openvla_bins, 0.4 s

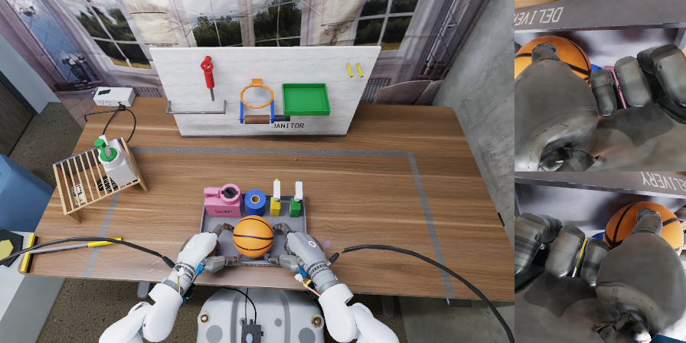R 45 212 814, -58 25 78, -31 81 -49, 65, tips -64 -123 237, -62 -202 238, -27 -138 139, -6 -140 136, 14 -147 129. L -68 212 814, 59 25 77, -31 -81 49, 64, tips -67 119 239, -69 199 239, -27 136 142, -7 138 139, 12 145 130. Camera 853, -1 -52 -85

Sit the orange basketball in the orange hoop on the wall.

129 128 129 128 129 129 143 130 123 128 130 135 128 128 128 128 128 128 128 128 128 128 128 128 128 128 129 127 146 130 133 128 131 122 128 128 128 128 128 128 128 128 128 128
